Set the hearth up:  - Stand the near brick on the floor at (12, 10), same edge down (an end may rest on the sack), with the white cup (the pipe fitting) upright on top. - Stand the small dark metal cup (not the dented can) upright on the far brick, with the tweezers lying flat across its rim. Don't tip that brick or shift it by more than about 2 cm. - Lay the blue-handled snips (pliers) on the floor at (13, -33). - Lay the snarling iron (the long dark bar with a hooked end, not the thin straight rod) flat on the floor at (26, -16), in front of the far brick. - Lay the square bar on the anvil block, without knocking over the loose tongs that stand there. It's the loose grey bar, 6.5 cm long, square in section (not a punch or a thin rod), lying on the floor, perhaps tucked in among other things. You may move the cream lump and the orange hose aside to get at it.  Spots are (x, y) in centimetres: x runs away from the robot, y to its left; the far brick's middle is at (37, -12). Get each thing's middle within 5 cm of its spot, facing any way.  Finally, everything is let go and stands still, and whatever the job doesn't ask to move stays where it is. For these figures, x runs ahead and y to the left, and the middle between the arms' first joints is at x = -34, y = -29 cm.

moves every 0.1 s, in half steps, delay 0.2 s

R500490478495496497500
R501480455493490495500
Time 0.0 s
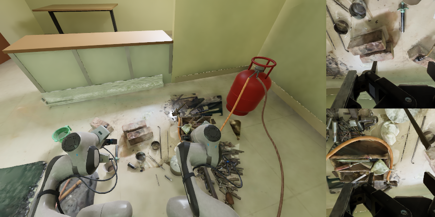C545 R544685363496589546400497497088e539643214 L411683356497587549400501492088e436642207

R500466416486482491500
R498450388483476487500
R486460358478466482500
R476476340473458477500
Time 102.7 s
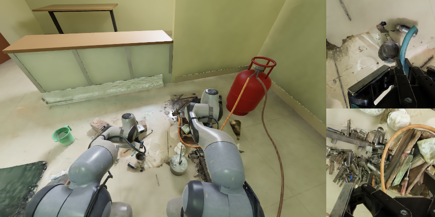C545 R567691386505600504459498591088e541617266 L454736369499600492401501515011e435617270

L625608565507508495490
L621610568507510496490
L614602569508510498490
L611596574508508498490
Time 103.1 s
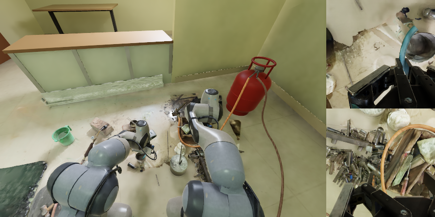C545 R567691386505600504459498591088e541617266 L471755372500600496403501523011e437619286

L596580575508506498490
L586568575506504499490
L561552570
L538538566
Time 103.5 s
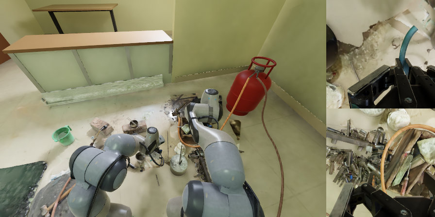C545 R567691386505600504459498591088e541617266 L483768374499600498404500529011e440624299

L519524564505494497490
L508514560506494499490
L505508558506492499490
L507504556504492499490
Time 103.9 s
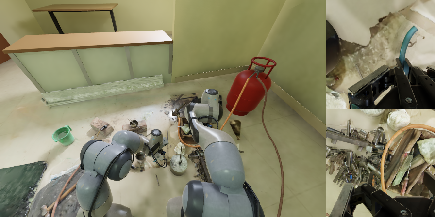C545 R567691386505600504459498591088e541617266 L487775375500600498405501531011e442628307

L509506553504492499490
L509508555504494499490
L509504555506494499490
L509500555506494499490
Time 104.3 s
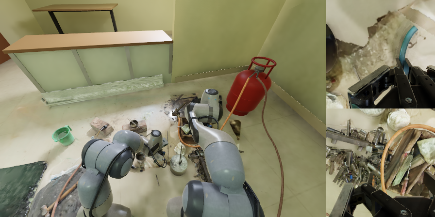C545 R567691386505600504459498591088e541617266 L486777375500600497405501531011e442628308

L509498553504492499490
L508498551504492499490
L508498551504492499490
L508498551504492499490
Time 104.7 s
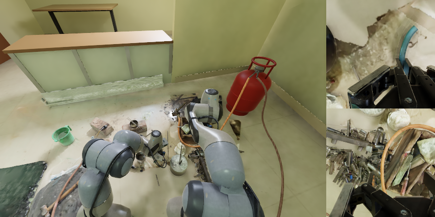C545 R567691386505600504459498591088e541617266 L487777376500600498405500531011e442629309

L508498551504492499490
L508498551504492499490
L508498549504494499490
L508496541
L507494527
L505492517
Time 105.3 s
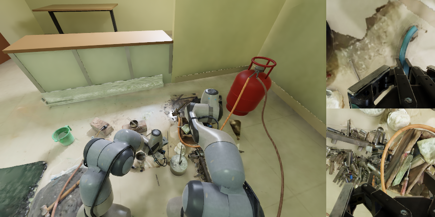C545 R567691386505600504459498591088e541617266 L487778380500600499404500528011e443630311

L505492513
L504490511
L504490511
L504490511
L504490511
L504490511
L502490512
L502492508
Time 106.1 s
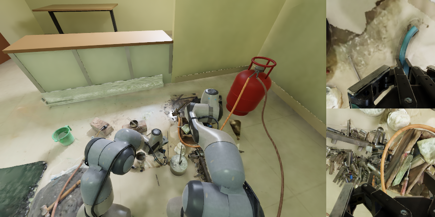C545 R567691386505600504459498591088e541617266 L487778381500600499404501528011e443631312

L499494504
L498494500
L498494500
L498494500
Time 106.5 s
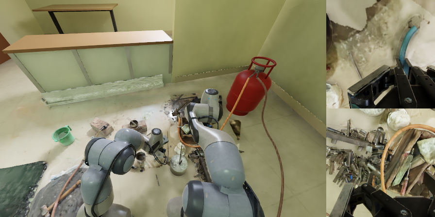C545 R567691386505600504459498591088e541617266 L488778382501600500404501528011e443631312

L498494500
L498494500
L498494500
L498494500
L498496500
L498496500
L498496498
hold
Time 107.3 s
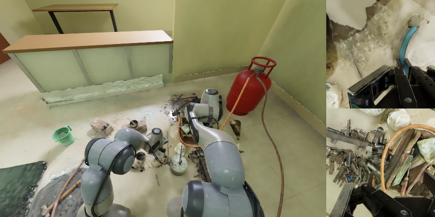C545 R567691386505600504459498591088e541617266 L488778382500600500404500528011e443631312

L498498498500500500521
L498498498500500500521
L498498498500500500521
L498498498500500500512
